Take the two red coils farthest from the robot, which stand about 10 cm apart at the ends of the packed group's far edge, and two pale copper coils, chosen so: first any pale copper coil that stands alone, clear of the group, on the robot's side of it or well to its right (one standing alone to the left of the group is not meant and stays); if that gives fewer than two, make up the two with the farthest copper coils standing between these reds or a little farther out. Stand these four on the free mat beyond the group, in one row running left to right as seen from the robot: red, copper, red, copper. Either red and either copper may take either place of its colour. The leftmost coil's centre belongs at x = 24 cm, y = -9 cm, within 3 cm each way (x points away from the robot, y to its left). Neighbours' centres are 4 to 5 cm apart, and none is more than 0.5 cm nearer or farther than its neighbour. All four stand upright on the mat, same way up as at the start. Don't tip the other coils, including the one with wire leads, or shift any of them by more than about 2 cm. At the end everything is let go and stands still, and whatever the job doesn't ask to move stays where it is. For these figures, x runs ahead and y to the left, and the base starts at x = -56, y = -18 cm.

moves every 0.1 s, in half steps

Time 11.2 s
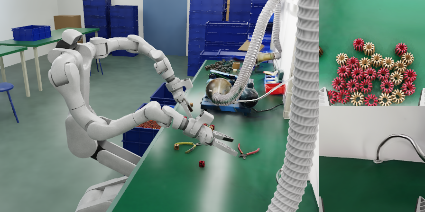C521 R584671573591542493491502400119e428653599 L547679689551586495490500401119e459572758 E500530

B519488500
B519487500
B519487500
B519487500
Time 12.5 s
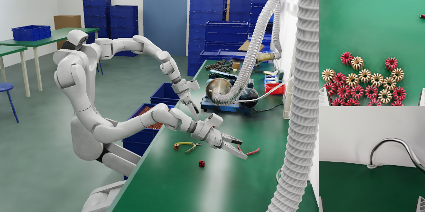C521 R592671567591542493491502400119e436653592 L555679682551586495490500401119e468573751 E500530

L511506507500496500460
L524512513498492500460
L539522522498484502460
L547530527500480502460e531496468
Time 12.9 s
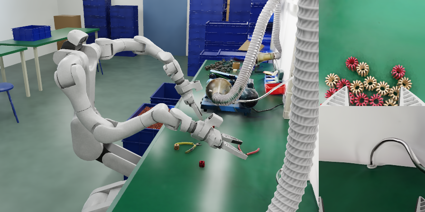C521 R592671567591542493491502400119e436653592 L560682685550587498497500400054e470573748 E500530

L554534530500478500465e536494460
L565520527500478498489
L544506515500488498500
L532514513500490500500
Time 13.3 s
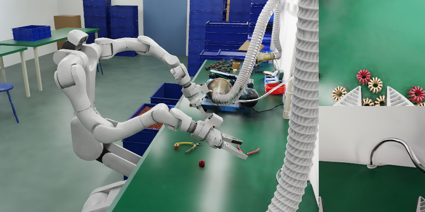C521 R592671567591542493491502400119e436653592 L570686690550586504509500400030e476573742 E500530

L532520517500486500500
L534520516500486500500e522492465
L519514510500492500500e517484472
L527496507500494498500
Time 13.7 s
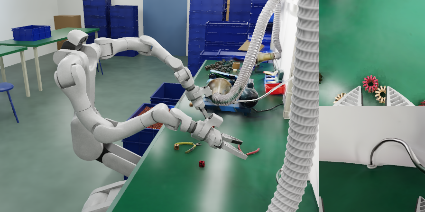C521 R592671567591542493491502400119e436653592 L574690693549587508516500401030e479572737 E500530

L527498507500494498500
L519506510500494500500
L513510507498494500500
L513508505e510486479
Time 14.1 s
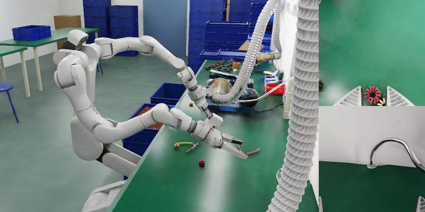C521 R592671567591542493491502400119e436653592 L578692695549587510520500402030e481572734 E500530

L511508505500496500500e511482475
L523490504500494498500
L520494502
L511502505
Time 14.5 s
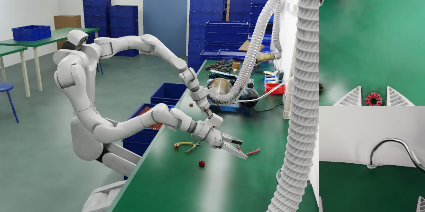C521 R592671567591542493491502400119e436653592 L581691696549587511523500403030e483570730 E500530

L502504502
Le503492492
Le503492492
L508492499
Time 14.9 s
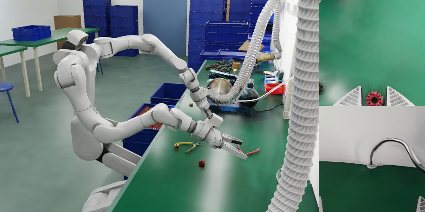C521 R592671567591542493491502400119e436653592 L580693696548587511523500403030e483570729 E500530

L504496500
hold
hold
hold
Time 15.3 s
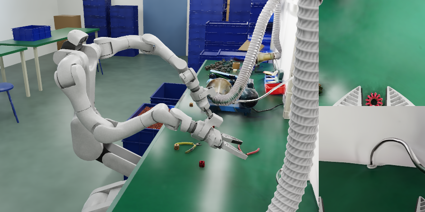C521 R592671567591542493491502400119e436653592 L581692696549587511523500403030e483569729 E500530

hold
hold
hold
L500506500502498498500
L502514500
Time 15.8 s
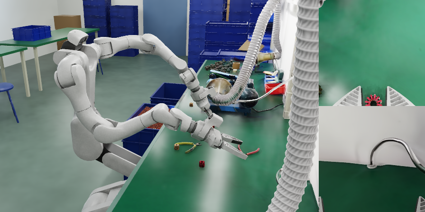C521 R592671567591542493491502400119e436653592 L581692696549586512524499403030e483570729 E500530

L498524500
L496526502
L498524504e506498483
L498522502e508496481
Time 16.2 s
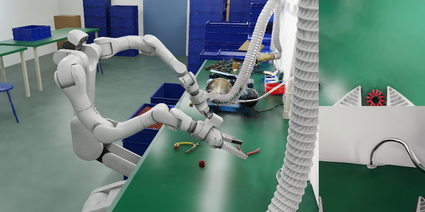C521 R592671567591542493491502400119e436653592 L580698696549586512524500403030e484571727 E500530

L506504497
L504506498
L500506502
L498506502
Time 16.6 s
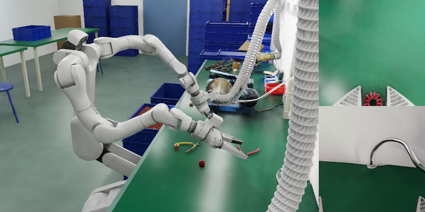C521 R592671567591542493491502400119e436653592 L581698696549586512524500403030e485571725 E500530

L498506502e503492490
L496506502e503490488
L500498498500500500489
L500498496500500500489
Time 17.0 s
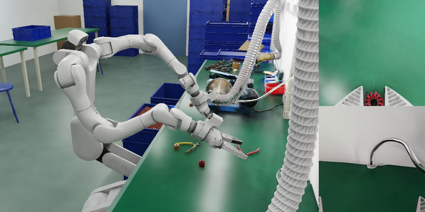C521 R592671567591542493491502400119e436653592 L581699696549586512524500403025e485570724 E500530

L498500498500500500495
L496502500
hold
L500500502500500500506
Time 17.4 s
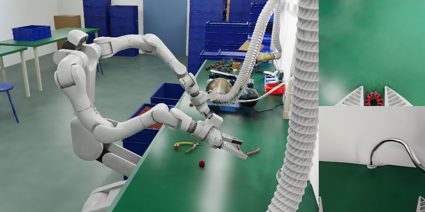C521 R592671567591542493491502400119e436653592 L581699696549586512524500403024e485570724 E500530

L500488502
L500474504
L505448506
L507432509
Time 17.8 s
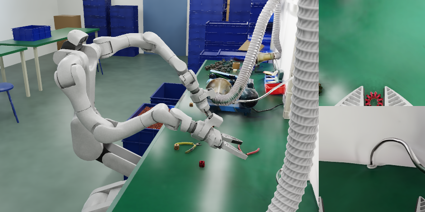C521 R592671567591542493491502400119e436653592 L581693697549586512524500403024e484566725 E500530

L507450505
L506476499e498482496
L500494498e501490492
L504494496
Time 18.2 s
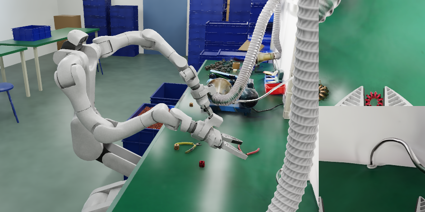C521 R592671567591542493491502400119e436653592 L581689697549586512524500403024e483563726 E500530

L506494495
L502498498
L502498498
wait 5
L508500501500502500500
L516500500500504500500
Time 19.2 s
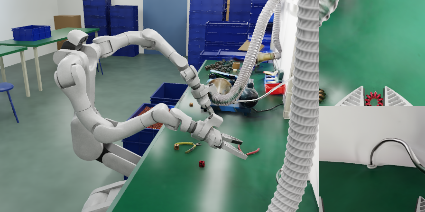C521 R592671567591542493491502400119e436653592 L583688697550586511523499403024e483563725 E500530

L530502503500510502500
L544504501502516502500
L555506502502518500500
L552512500502518500500
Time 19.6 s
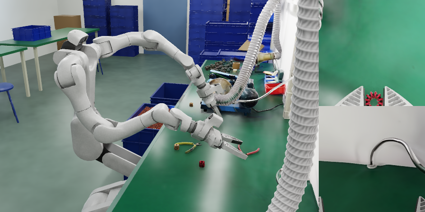C521 R592671567591542493491502400119e436653592 L591688696551586507514499401024e485564720 E500530

L530512503502510502500
L514524500502506502500
L510530499500506502500
L508534503
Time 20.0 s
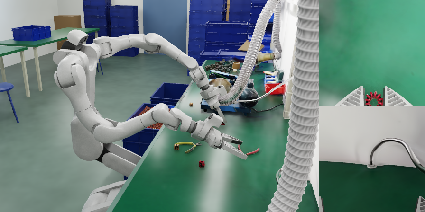C521 R592671567591542493491502400119e436653592 L597691696551586503508499400024e488568715 E500530

L507528505502504502500
L500520502
L496518504
L496518504
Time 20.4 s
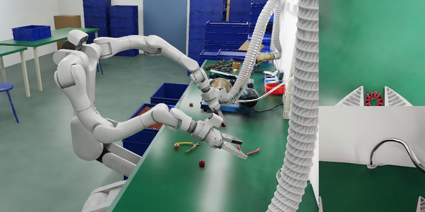C521 R592671567591542493491502400119e436653592 L598694696551586503507499400024e489571712 E500530

L497520506
L497520506
L497520506
L499516506
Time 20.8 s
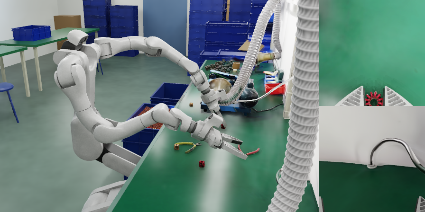C521 R592671567591542493491502400119e436653592 L598697696550586503507499400024e489573712 E500530

L499510506
L499506506
L499504506
L499504506
L499504506
L499504506
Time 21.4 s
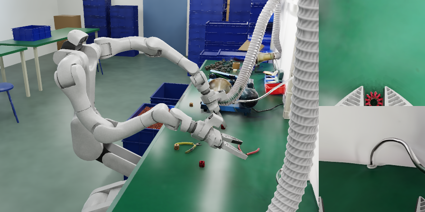C521 R592671567591542493491502400119e436653592 L598698696550586503507500400024e489573711 E500530

L498502504
hold
hold
hold
L500500502500500500514
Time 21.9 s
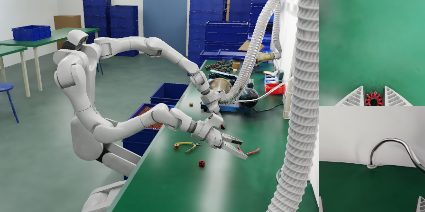C521 R592671567591542493491502400119e436653592 L598698696550586503507500400026e489573712 E500530

L500500500500500500514
L496484500500500500509
L494470501
L475458491500504498500
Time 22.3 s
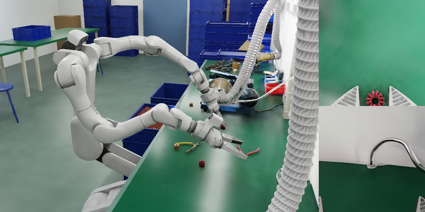C521 R592671567591542493491502400119e436653592 L596696696550586503506501400036e488571714 E500530

L456458483498510500500
L447470480498512500500
L454484483500512498500
L458494481500512498500
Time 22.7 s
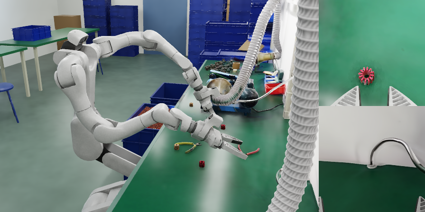C521 R592671567591542493491502400119e436653592 L586692693550586499497500400036e484564723 E500530

L477494488500506498500
L481494492500504500500
L479496492500506500500
L479496490500506500500
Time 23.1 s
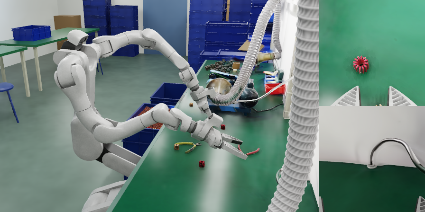C521 R592671567591542493491502400119e436653592 L582692691550587497494501400036e483563726 E500530

L485496492
L489494493498504498500
L489496495
L487496493500504500500
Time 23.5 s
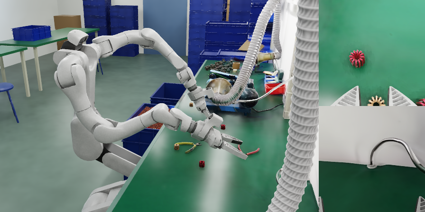C521 R592671567591542493491502400119e436653592 L578693690550586495491500400036e481562729 E500530

L489496493
L489496495
L494496497
L500496498
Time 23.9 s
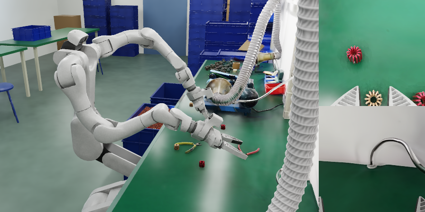C521 R592671567591542493491502400119e436653592 L576693689550587495490500401036e481562730 E500530

L502496498
L502496498
L502496498
L502496498
L502496498
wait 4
L500508500
L502516502500502500500
L502524502
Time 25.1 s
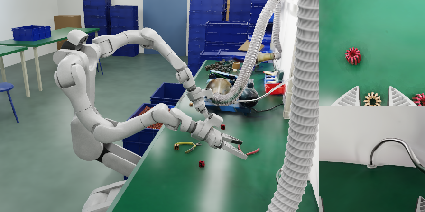C521 R592671567591542493491502400119e436653592 L577693689550586495489500401036e481562729 E500530

L498530504
L496530502
L498528504
L498522504
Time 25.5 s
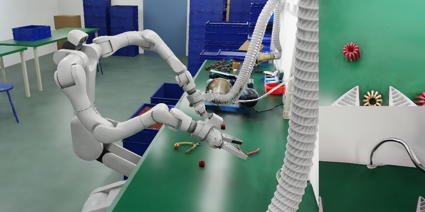C521 R592671567591542493491502400119e436653592 L577698689550586495489500401036e483565728 E500530

L498518504
L498512502
L498510502
L498506504
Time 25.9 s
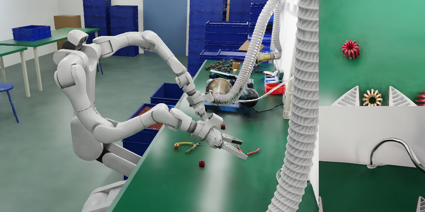C521 R592671567591542493491502400119e436653592 L577699689550586495489500401036e483566728 E500530

L500506504
L500506504500500500483
L498506504500500500483
L498502502500500500492
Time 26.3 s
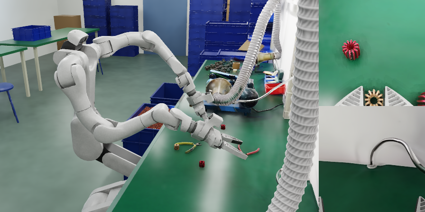C521 R592671567591542493491502400119e436653592 L577700689550586495489500401025e483566728 E500530

L498502502500500500495
L498502502500500500495
L498502500500500500495
L500490500500500500505
L502476500
L506450499
L510430497
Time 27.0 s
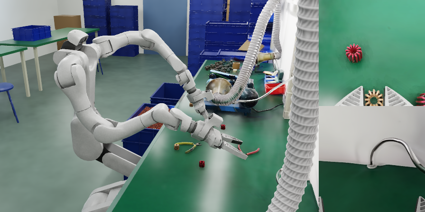C521 R592671567591542493491502400119e436653592 L578695690550586495489501401025e482563728 E500530

L510448495
L505474493
L500492496
L500494496
L500494496
L500492496
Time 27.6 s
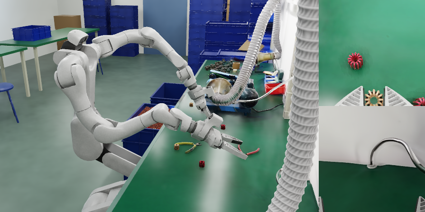C521 R592671567591542493491502400119e436653592 L578690689550586495489500401025e481560729 E500530

L500494496
L500496498
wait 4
L510500497
L518500496
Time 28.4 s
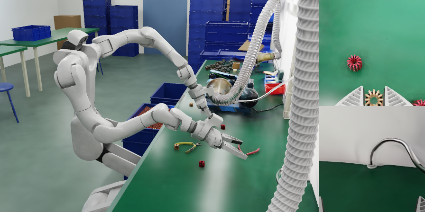C521 R592671567591542493491502400119e436653592 L580689689550586495489500401025e482560728 E500530

L537502492
L553506488
L559512485
L553520486
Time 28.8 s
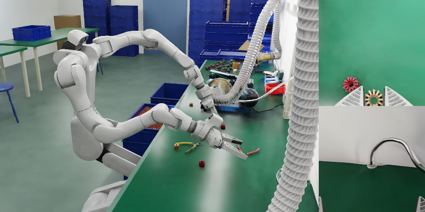C521 R592671567591542493491502400119e436653592 L590689687551586494489500401025e485563720 E500530

L537520488
L521526492
L513532494
L508532497
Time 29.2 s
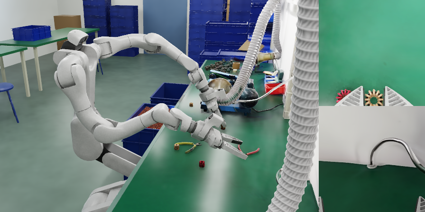C521 R592671567591542493491502400119e436653592 L595693685551586494489500401025e488568713 E500530

L506526497
L504518498
L502516500
L502516500
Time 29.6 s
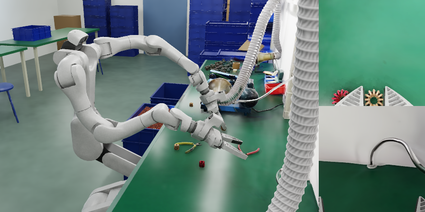C521 R592671567591542493491502400119e436653592 L596697685550586494489500401025e489571711 E500530

L502516502
L502516500
L502516502
L502510502
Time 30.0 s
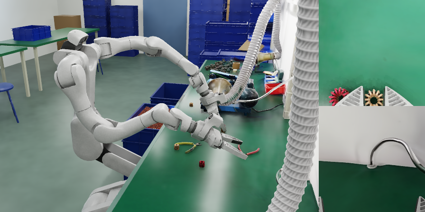C521 R592671567591542493491502400119e436653592 L595699684550587494489500401025e489572710 E500530

L502506502
L504502502
L502502502
L502502502
L502502502
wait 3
L500502502500500500514
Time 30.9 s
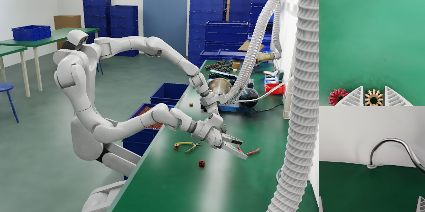C521 R592671567591542493491502400119e436653592 L596700684550586494489500401027e489573710 E500530

L500502502500500500513
L498486502500500500509
L496468500
L477452490
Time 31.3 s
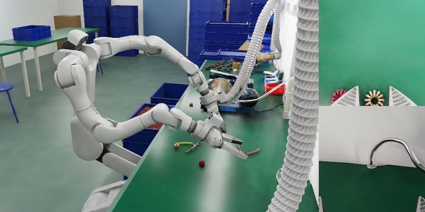C521 R592671567591542493491502400119e436653592 L595697684550586495489500401037e489570711 E500530

L457448479
L450464463
L451482459
L453494459
